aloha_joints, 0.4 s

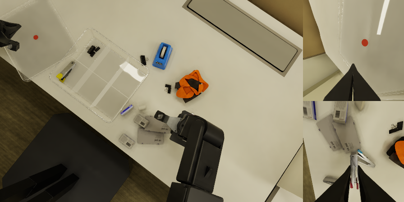R joints -68 39 82 -56 -16 75 20, 487 -313 78, -5 9 -99, 98 19 -3, 17. L joints 7 -53 -21 92 -26 -35 -17, 431 412 53, 70 1 -71, -71 0 -70, 0. Camera 432 -232 832, 10 7 -99, 60 -80 0
[0.115, -0.925, -0.369, 1.603, -0.448, -0.604, -0.299, 0.00, -1.184, 0.685, 1.431, -0.980, -0.273, 1.316, 0.345, 0.17]

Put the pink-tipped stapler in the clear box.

[0.115, -0.925, -0.369, 1.603, -0.448, -0.604, -0.299, 0.00, -1.138, 0.692, 1.424, -1.155, -0.929, 1.010, 0.999, 0.03]
